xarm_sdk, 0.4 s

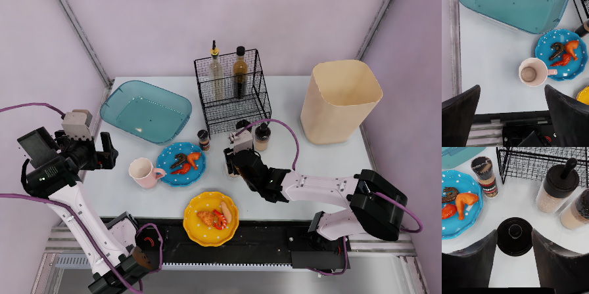R 255 -33 141, 86 36 -37, 39 -92 0, 46. L 186 354 290, 81 -7 -58, -8 -100 1, 86. Camera -198 -23 943, 52 4 -86, 1 -100 -4
right.set_servo_cartesian([255.3, -33.0, 141.1, 179.3, -68.4, 23.5])
right.set_gripper_position(452)
left.set_servo_cartesian([185.6, 354.0, 289.8, 179.5, -54.7, -4.0])
left.set_gripper_position(850)

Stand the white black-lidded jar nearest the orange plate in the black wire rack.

right.set_servo_cartesian([267.3, -25.3, 131.9, 179.2, -69.1, 25.0])
right.set_gripper_position(445)
left.set_servo_cartesian([185.6, 353.9, 289.7, 179.4, -54.7, -4.0])
